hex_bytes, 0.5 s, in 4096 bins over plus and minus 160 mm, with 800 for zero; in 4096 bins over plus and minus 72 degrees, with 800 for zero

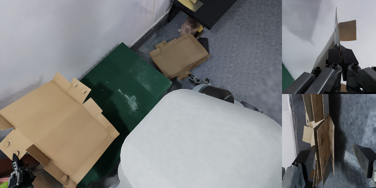R 403 1129 465, -53 41 75, 30 91 -29, 59. L -472 587 -72, -46 0 89, 1 -100 0, 2. Camera 1194, 0 96 27, 100 0 0

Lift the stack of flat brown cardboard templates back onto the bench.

7FA7D79AB807800803CE3800800800800800800FFF
